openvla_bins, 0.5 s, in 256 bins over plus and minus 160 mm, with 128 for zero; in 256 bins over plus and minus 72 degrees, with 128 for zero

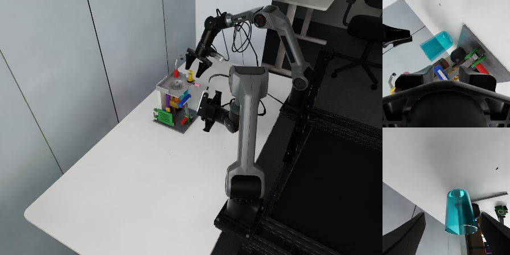R 10 -266 1351, -40 84 38, 60 55 -58, 76. L 47 -83 1172, -47 -29 83, -30 94 16, 39. Camera 851, 0 -73 -69

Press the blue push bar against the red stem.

done
